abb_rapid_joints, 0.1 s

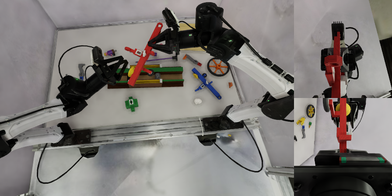R joints 44 80 88 -23 -39 65, 223 -41 429, 11 97 -21, -24 23 94, 14. L joints -59 65 38 47 4 -85, 184 67 402, 42 -84 34, -26 25 93, 42. Camera -145 5 885, 36 -2 -93, -9 -100 -2
T_ROB_R: MoveAbsJ [44.0,80.3,87.7,-23.0,-38.6,64.6], vmax, fine, tool0;
T_ROB_R: g_MoveTo 13.7;
T_ROB_L: MoveAbsJ [-59.5,64.6,38.3,46.5,4.0,-84.9], vmax, fine, tool0;
T_ROB_L: g_MoveTo 41.9;

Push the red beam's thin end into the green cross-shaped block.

T_ROB_R: MoveAbsJ [44.3,80.0,87.6,-22.5,-38.8,64.5], vmax, fine, tool0;
T_ROB_R: g_MoveTo 0.0;
T_ROB_L: MoveAbsJ [-59.9,66.1,38.7,45.9,4.9,-84.1], vmax, fine, tool0;
T_ROB_L: g_MoveTo 42.1;
